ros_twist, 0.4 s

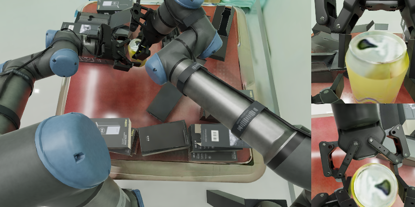R 615 184 221, 4 53 -85, 100 -7 0, 67. L 616 176 182, 12 -90 -42, -99 -13 0, 87. Camera 185 105 867, 32 1 -95, 1 -100 0

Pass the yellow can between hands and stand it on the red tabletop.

right_twist: {linear: {x: 0.001, y: -0.001, z: 0.000}, angular: {x: 0.00, y: 0.00, z: 0.00}}
right_gripper: {position: 0.027}
left_twist: {linear: {x: 0.000, y: -0.002, z: 0.000}, angular: {x: 0.01, y: -0.01, z: 0.00}}
left_gripper: {position: 0.045}
